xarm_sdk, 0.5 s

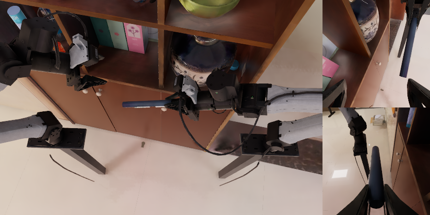R 61 -17 223, 9 91 -41, 99 -12 -5, 19. L 124 185 301, 23 -77 -60, -97 -20 -12, 76. Camera -253 0 918, 39 1 -92, 3 -100 0
right.set_servo_cartesian([60.6, -17.3, 222.8, -173.0, -65.4, 76.7])
right.set_gripper_position(168)
left.set_servo_cartesian([124.1, 185.2, 300.8, -169.0, -52.7, -87.2])
left.set_gripper_position(654)

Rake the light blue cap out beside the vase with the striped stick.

right.set_servo_cartesian([40.3, -80.9, 221.6, -179.0, -54.9, 59.5])
right.set_gripper_position(0)
left.set_servo_cartesian([161.6, 249.1, 282.2, -159.7, -58.4, -76.1])
left.set_gripper_position(655)
